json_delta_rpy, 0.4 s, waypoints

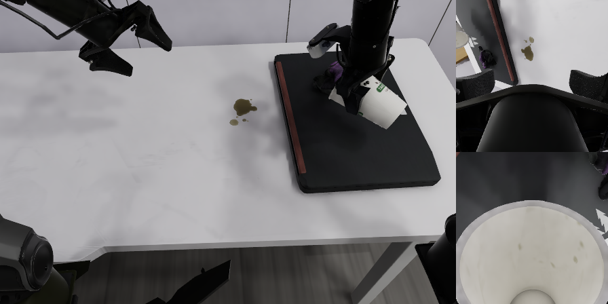R 294 -238 121, -8 -15 -99, 71 -70 4, 68. L 358 151 195, 10 -63 -77, 19 77 -60, 100. Camera -184 36 593, 62 -3 -79, -8 -100 -2

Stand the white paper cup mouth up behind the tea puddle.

{"right": {"position": {"x": 67.9, "y": 97.6, "z": 27.1}, "rotation": {"roll": 22.7, "pitch": -7.4, "yaw": 8.1}, "grip": 0.66}, "left": {"position": {"x": 0.0, "y": 0.0, "z": 0.1}}}
